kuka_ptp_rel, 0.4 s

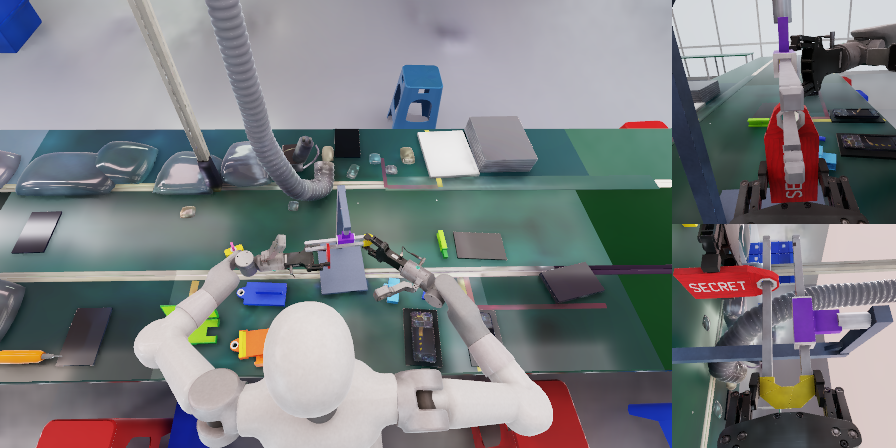R joints 1 68 -12 -113 -24 -24 0, 466 -157 267, 65 76 -1, 1 1 100, 54. L joints -59 40 80 -77 -70 -15 -49, 463 -17 190, 9 -100 0, -100 -9 0, 49. Camera -97 -16 1244, 55 -3 -84, -4 -100 2

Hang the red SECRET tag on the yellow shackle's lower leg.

R: GRIP(12.6)
L: PTP_REL {A1 0.67, A2 -0.65, A3 -0.97, A4 0.03, A5 0.77, A6 0.47, A7 0.33}
L: GRIP(7.0)
